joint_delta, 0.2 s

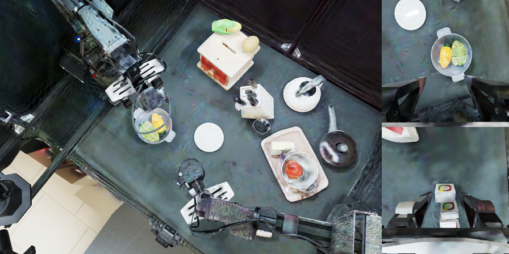R joints 23 27 1 -5 57 51, -177 -38 39, 3 8 -100, -91 42 1, 51. L joints -11 -36 45 -2 67 8, -46 263 176, -8 -22 -97, -94 33 0, 59. Camera -189 9 875, 21 14 -97, 58 -82 0

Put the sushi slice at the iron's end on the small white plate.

R502505502501499504500 L500500500500500500501
